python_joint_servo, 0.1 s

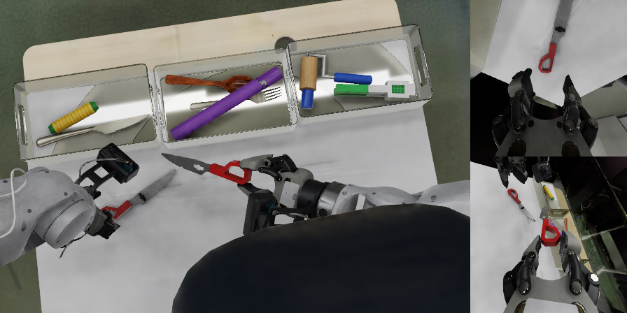R joints -22 -41 -31 -115 -66 28 5, 302 -1 188, 49 76 -42, 84 -28 46, 37. L joints 1 -40 45 -103 10 8 -36, 279 268 75, -1 -6 -100, -76 -65 4, 57. Camera 187 34 1117, 16 -2 -99, -15 -99 0
right.servo_j([-0.379, -0.718, -0.543, -2.016, -1.147, 0.487, 0.086])
right.gripper.move(0.037)
left.servo_j([0.017, -0.703, 0.783, -1.792, 0.174, 0.148, -0.634])
left.gripper.move(0.057)

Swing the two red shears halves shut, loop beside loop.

right.gripper.move(0.000)
left.servo_j([0.012, -0.718, 0.805, -1.773, 0.219, 0.113, -0.635])
left.gripper.move(0.058)
